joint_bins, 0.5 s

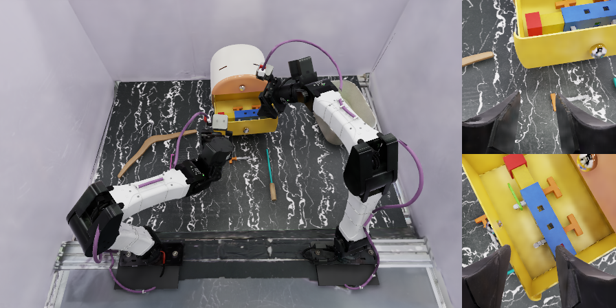R joints 19 107 97 -33 -37 -31, 436 -62 211, 34 75 -56, 91 -40 2, 49. L joints -50 79 47 6 -43 -17, 324 84 176, 94 -7 -33, -8 -100 -2, 40. Camera -178 25 951, 50 2 -86, 0 -100 -3

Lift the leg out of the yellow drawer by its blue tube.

127 178 199 84 102 81 139 128 128 128 127 128 129 113
